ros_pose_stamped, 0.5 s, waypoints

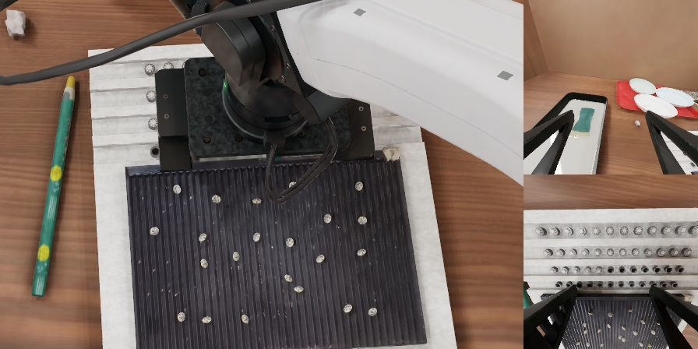R 269 -37 34, 6 0 -100, 10 -100 0, 95. L 243 265 178, 100 5 -9, 6 -99 11, 95. Camera 4 8 730, 33 -7 -94, 1 -100 7
right_pose: {position: {x: 0.2690, y: -0.0373, z: 0.0340}, orientation: {x: 0.998, y: 0.050, z: 0.032, w: 0.000}}
right_gripper: {position: 0.0954}
left_pose: {position: {x: 0.2433, y: 0.2650, z: 0.1780}, orientation: {x: 0.734, y: 0.059, z: 0.676, w: 0.023}}
left_gripper: {position: 0.0954}

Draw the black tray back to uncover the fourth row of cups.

right_pose: {position: {x: 0.2497, y: -0.0374, z: 0.0371}, orientation: {x: 0.998, y: 0.050, z: 0.037, w: -0.002}}
left_pose: {position: {x: 0.2433, y: 0.2650, z: 0.1781}, orientation: {x: 0.734, y: 0.059, z: 0.676, w: 0.023}}
